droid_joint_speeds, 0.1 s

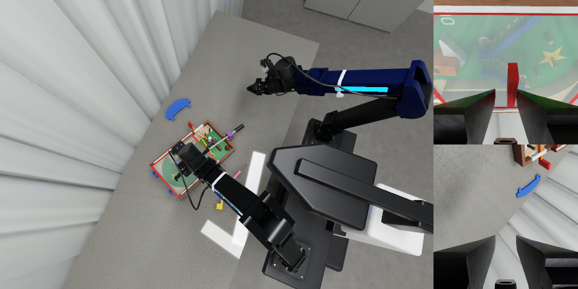R joints -7 69 35 -6 -4 45, 347 -276 220, 75 1 -66, 52 62 59, 28. L joints -22 124 81 -15 -6 5, 482 80 113, 51 -9 -86, 38 91 13, 25. Camera 303 190 962, 11 -26 -96, -92 -39 0

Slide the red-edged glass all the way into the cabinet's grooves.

[0.48, 1.25, 1.16, -0.35, 0.50, -0.16, 0.67, 0.09, -0.55, -0.42, -0.06, 0.22, 0.05, 0.72]
